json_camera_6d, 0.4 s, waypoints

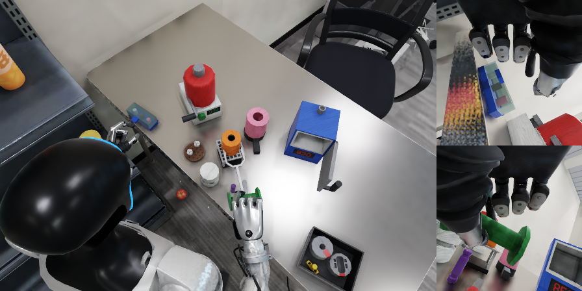R 64 136 714, -14 -34 93, 13 93 35, 20, tips 13 -87 136, 13 -121 134, 15 -88 86, 26 -92 78, 38 -100 70. L -245 -42 821, 85 -48 20, -52 -82 24, 23, tips 6 86 130, 6 125 129, 11 95 81, 26 99 78, 41 102 69. Camera 781, 0 -45 -89
{"right": {"position": [0.064, 0.136, 0.714], "rotation": [0.980, -0.176, 0.089, 0.134, 0.925, 0.354], "gripper": 0.020, "thumb": [0.013, -0.087, 0.136], "index": [0.013, -0.121, 0.134], "middle": [0.015, -0.088, 0.086], "ring": [0.026, -0.092, 0.078], "little": [0.038, -0.100, 0.070]}, "left": {"position": [-0.245, -0.042, 0.821], "rotation": [-0.049, 0.307, 0.950, -0.517, -0.822, 0.239], "gripper": 0.023, "thumb": [0.006, 0.086, 0.130], "index": [0.006, 0.125, 0.129], "middle": [0.011, 0.095, 0.081], "ring": [0.026, 0.099, 0.078], "little": [0.041, 0.102, 0.069]}}

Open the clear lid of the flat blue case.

{"right": {"position": [0.064, 0.136, 0.714], "rotation": [0.980, -0.176, 0.089, 0.135, 0.925, 0.354], "gripper": 0.000, "thumb": [0.013, -0.087, 0.136], "index": [0.013, -0.121, 0.134], "middle": [0.015, -0.088, 0.086], "ring": [0.026, -0.092, 0.078], "little": [0.038, -0.100, 0.070]}, "left": {"position": [-0.277, -0.059, 0.878], "rotation": [0.321, 0.303, 0.897, -0.759, -0.484, 0.435], "gripper": 0.029, "thumb": [0.006, 0.085, 0.130], "index": [0.006, 0.126, 0.130], "middle": [0.011, 0.095, 0.081], "ring": [0.026, 0.099, 0.078], "little": [0.041, 0.102, 0.069]}}
